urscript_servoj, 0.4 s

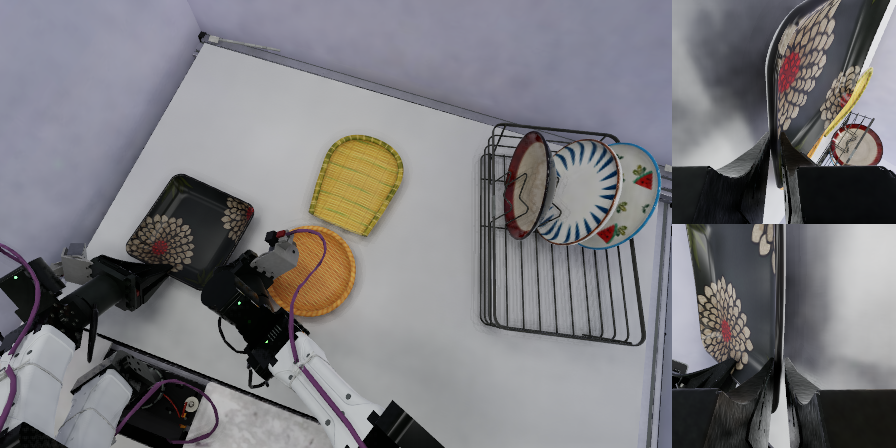R joints 69 129 86 10 16 79, 236 254 53, 56 63 -54, -5 -63 -78, 7. L joints 55 56 15 -19 44 -40, 201 362 48, 77 -11 -63, 63 -6 78, 8. Camera 155 -5 774, 31 11 -94, 33 -94 0
servoj([1.1990, 2.2581, 1.4939, 0.1660, 0.2846, 1.3861]) # right
rq_move(235) # right
servoj([0.9567, 0.9799, 0.2573, -0.3394, 0.7688, -0.6956]) # left
rq_move(233) # left

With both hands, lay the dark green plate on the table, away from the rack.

servoj([1.2144, 2.3184, 1.4849, 0.1819, 0.2982, 1.4198]) # right
rq_move(255) # right
servoj([0.9814, 1.0711, 0.1950, -0.2428, 0.7954, -0.6400]) # left
rq_move(255) # left
